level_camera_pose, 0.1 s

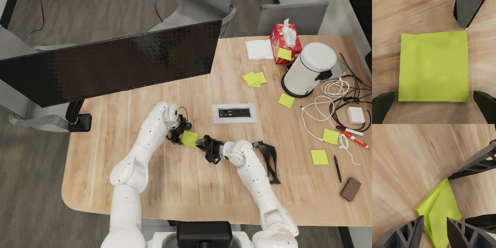R 80 1129 407, -71 60 36, -44 -78 45, 22. L -1 1136 451, 32 95 -7, -22 0 -98, 80. Camera 1164, 1 91 42, 100 -1 0
R520782352429560536456422545022 L500784363532595493478500402080

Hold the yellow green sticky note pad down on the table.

R518783353429560537457422545021 L500786363531595493478500402080
